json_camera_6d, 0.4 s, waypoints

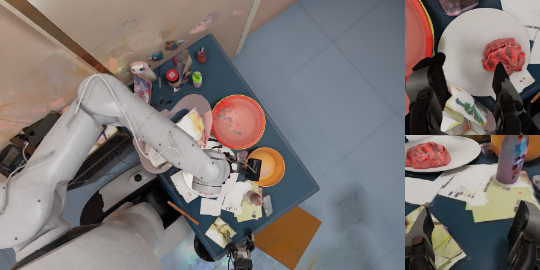R 161 413 879, -7 -99 12, 100 -7 1, 93. L 93 120 746, 32 11 94, -15 99 -7, 51. Camera 951, 0 -6 -100
{"right": {"position": [0.161, 0.413, 0.879], "rotation": [-0.001, -0.118, -0.993, 0.998, -0.068, 0.007], "gripper": 0.093}, "left": {"position": [0.093, 0.120, 0.746], "rotation": [0.937, 0.116, -0.330, -0.146, 0.987, -0.068], "gripper": 0.051}}

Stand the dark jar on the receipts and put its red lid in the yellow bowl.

{"right": {"position": [0.161, 0.413, 0.879], "rotation": [-0.001, -0.118, -0.993, 0.998, -0.069, 0.007], "gripper": 0.092}, "left": {"position": [0.049, 0.002, 0.739], "rotation": [0.955, 0.094, -0.281, -0.117, 0.991, -0.067], "gripper": 0.052}}
